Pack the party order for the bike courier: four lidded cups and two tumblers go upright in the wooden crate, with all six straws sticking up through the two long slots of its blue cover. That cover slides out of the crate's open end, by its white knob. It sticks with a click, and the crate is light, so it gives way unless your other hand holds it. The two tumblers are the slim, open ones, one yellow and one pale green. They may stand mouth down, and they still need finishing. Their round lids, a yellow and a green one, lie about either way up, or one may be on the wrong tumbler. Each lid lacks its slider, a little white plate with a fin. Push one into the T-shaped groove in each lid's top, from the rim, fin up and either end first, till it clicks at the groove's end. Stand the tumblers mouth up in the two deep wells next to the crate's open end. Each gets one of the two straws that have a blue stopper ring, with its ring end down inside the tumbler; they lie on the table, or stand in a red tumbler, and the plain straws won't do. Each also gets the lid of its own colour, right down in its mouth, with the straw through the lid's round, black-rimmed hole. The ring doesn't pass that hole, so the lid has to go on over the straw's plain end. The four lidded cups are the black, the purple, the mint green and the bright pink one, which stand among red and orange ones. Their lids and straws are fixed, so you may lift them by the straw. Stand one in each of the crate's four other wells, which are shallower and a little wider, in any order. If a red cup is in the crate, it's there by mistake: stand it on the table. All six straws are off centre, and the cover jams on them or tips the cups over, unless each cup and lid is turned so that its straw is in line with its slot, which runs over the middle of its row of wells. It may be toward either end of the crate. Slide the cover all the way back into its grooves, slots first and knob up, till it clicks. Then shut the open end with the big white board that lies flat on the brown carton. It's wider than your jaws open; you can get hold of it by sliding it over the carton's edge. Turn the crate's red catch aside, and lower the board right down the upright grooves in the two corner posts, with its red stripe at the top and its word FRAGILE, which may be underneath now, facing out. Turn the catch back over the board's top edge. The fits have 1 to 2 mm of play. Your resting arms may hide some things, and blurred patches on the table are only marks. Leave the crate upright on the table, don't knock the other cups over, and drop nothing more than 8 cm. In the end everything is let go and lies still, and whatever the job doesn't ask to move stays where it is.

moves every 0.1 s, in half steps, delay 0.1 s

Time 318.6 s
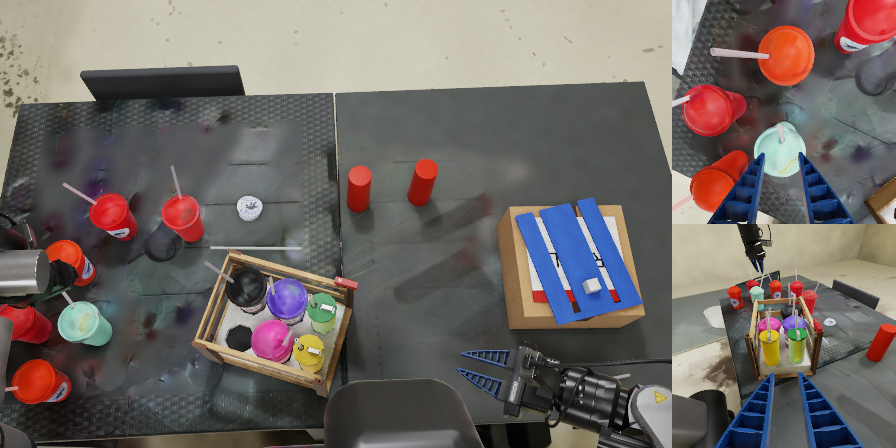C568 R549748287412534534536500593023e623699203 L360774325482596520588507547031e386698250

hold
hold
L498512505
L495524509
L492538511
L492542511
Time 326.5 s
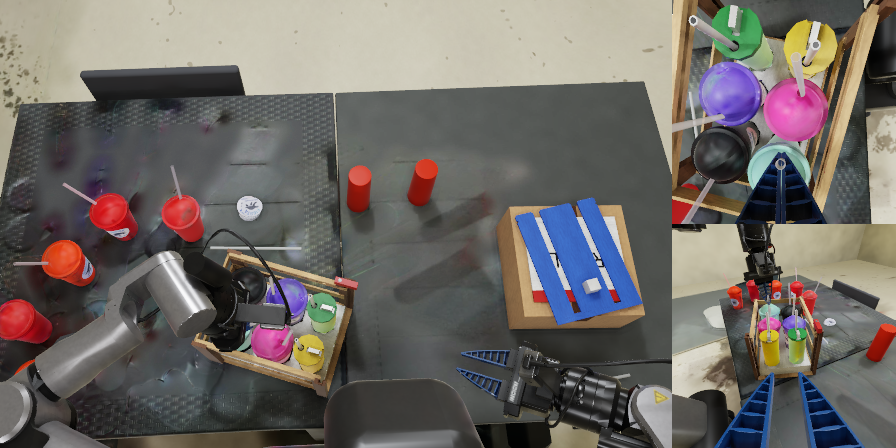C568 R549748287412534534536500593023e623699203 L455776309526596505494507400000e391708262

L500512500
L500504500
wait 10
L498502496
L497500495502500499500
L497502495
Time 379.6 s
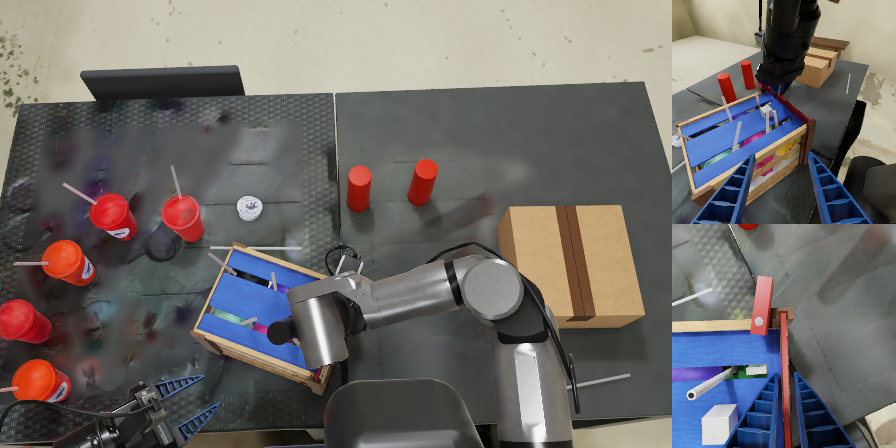C568 R499780317513594531594498465015e550692300 L444748275578534553556500417049e396677193

R498484496
R498494501
hold
hold
R500486500501500502535
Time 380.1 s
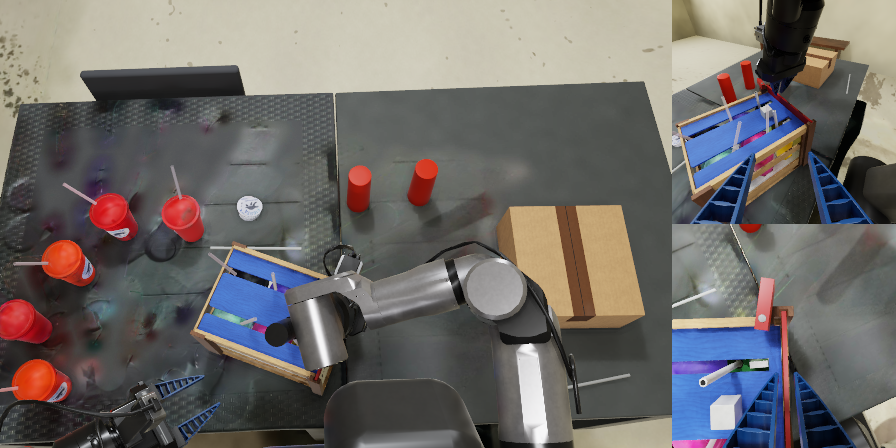C568 R498777316513594531594499465015e550690300 L444748275578534553556500417049e396677193

R500474500501500502535
R495460518506494499521
R490452534510486498500
R476460571515480499500
R469470601518476500500
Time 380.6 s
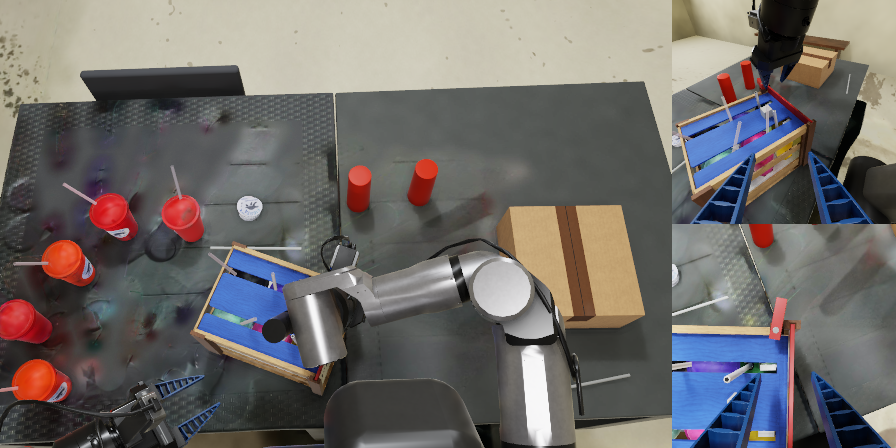C568 R497770319512593535595499470049e551686300 L444748275578534553556500417049e396677193

R473494597517478499500
R475514583516480497500e490530502
R487536546510486498500e494540505
R494548516503494501500
R504540500
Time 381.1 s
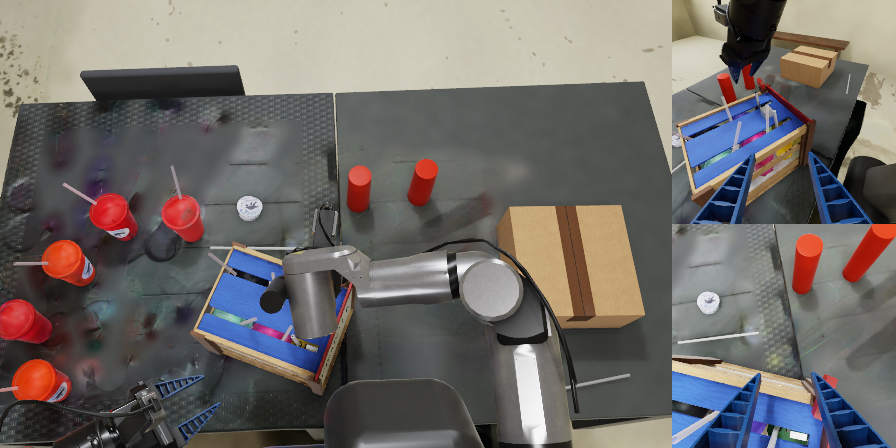C568 R491769341505586550599501489049e549689300 L444748275578534553556500417049e396677193

R512530492
R520518491
R528508493
R529502491
R528504484
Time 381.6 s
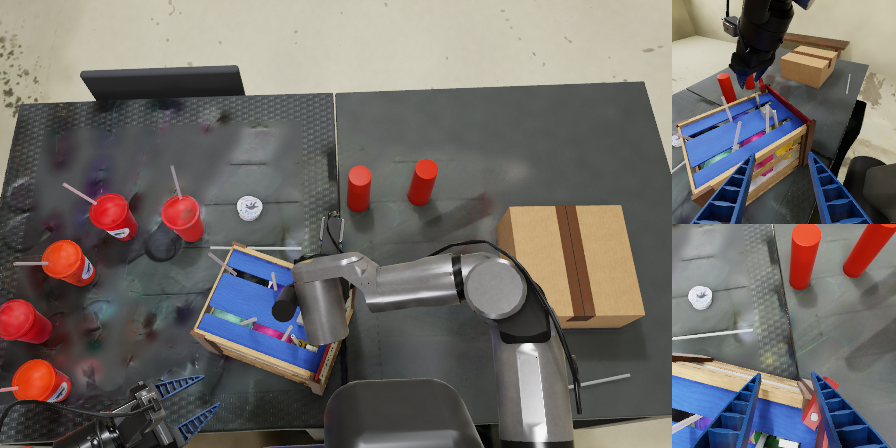C568 R493775340504586550600501491049e551692300 L444748275578534553556500417049e396677193

R524504480
R522504476
R516504477
R511504481
R506502488
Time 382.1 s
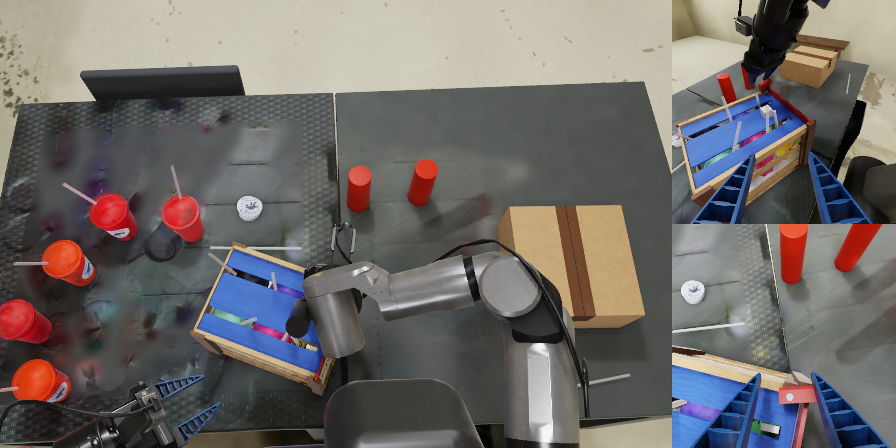C568 R499775334504586550600501491049e556691301 L444748275578534553556500417049e396677193

R505502496
R505496502
R505488506
R503462505
R500438504e513480498
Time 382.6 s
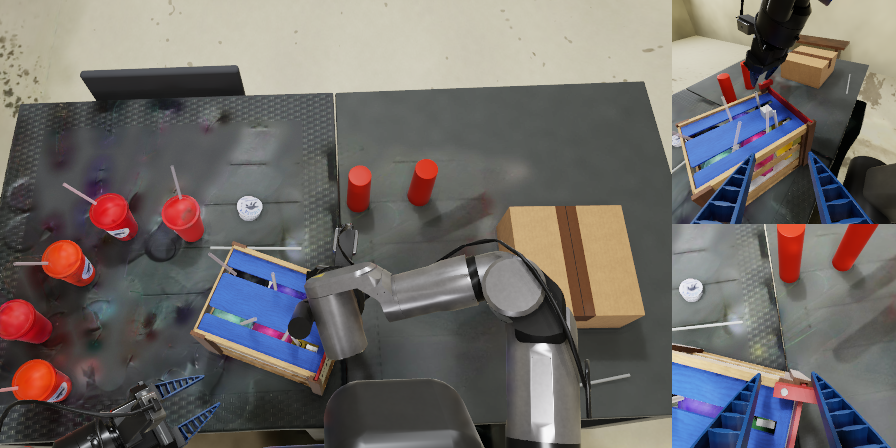C568 R500773334504587550600500491049e557690301 L444748275578534553556500417049e396677193

R498422505e513474496
R498420501
R498438501
R497458504
R500482500
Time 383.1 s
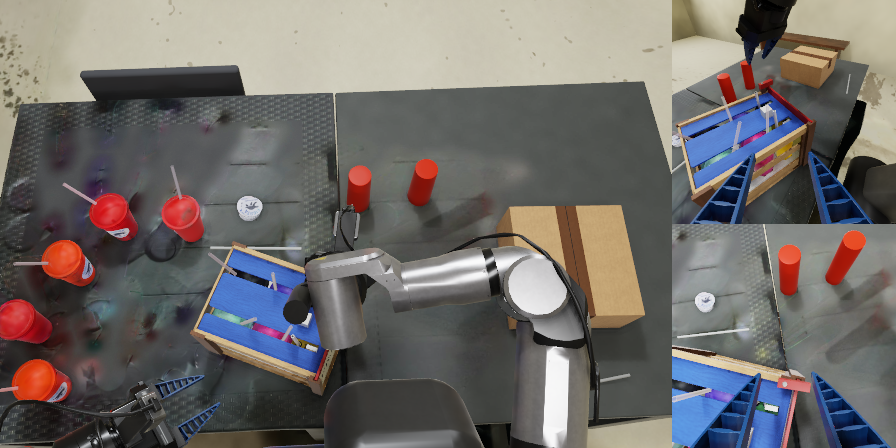C568 R500757334504587550600501491049e560683300 L444748275578534553556500417049e396677193

R499492503
hold
hold
hold
hold
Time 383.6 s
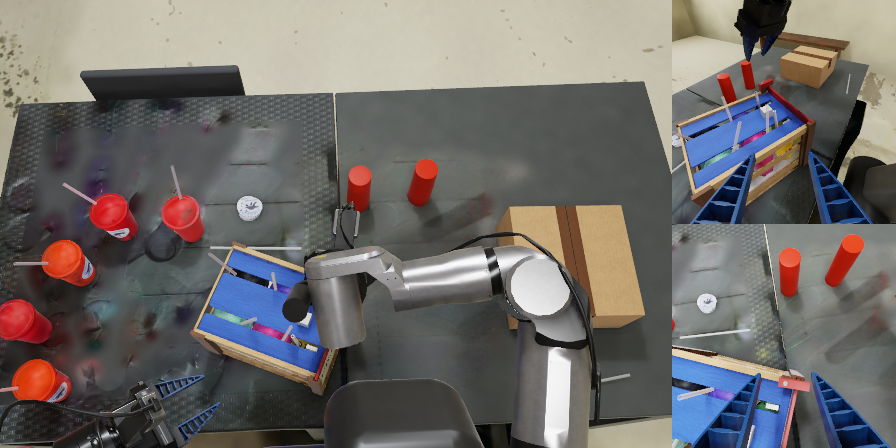C568 R500755334504586550600501491049e560682299 L444748275578534553556500417049e396677193

hold
hold
hold
hold
hold
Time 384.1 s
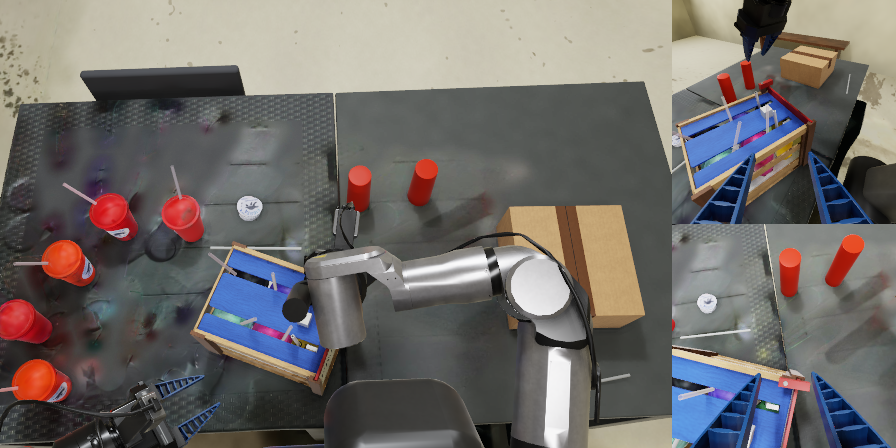C568 R500755334504586550600501491049e560682299 L444748275578534553556500417049e396677193

hold
hold
hold
hold
hold
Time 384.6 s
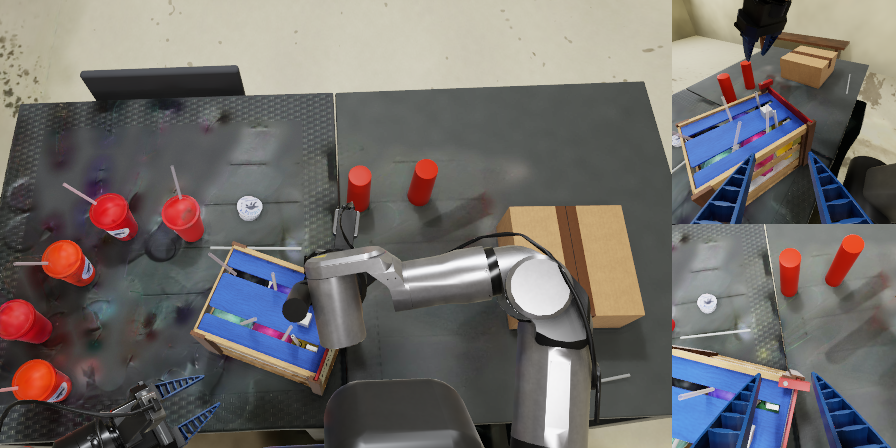C568 R500755334504586550600501491049e560682299 L444748275578534553556500417049e396677193

done
